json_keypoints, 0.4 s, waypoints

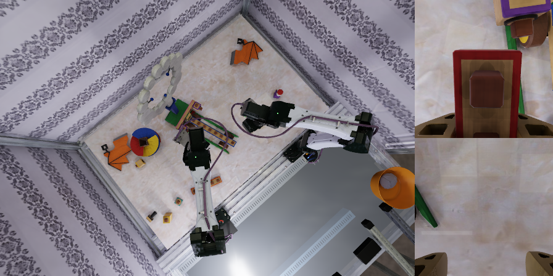R 258 -165 111, 16 1 -99, -5 -100 -2, 55. L 349 111 112, 33 -3 -95, 19 -98 9, 31. Camera 259 98 950, 9 -6 -99, -65 -76 -1
{"right": {"points": [239.2, -166.3, 229.4, 260.2, -127.4, 111.8, 256.5, -201.8, 110.1]}, "left": {"points": [309.5, 114.6, 225.5, 353.3, 86.4, 114.4, 343.8, 136.4, 109.7]}}

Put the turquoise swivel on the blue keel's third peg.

{"right": {"points": [192.4, -240.3, 239.3, 217.5, -206.4, 120.7, 190.4, -276.9, 118.9]}, "left": {"points": [325.1, 36.1, 232.1, 373.8, 27.1, 122.3, 367.8, 46.1, 120.0]}}
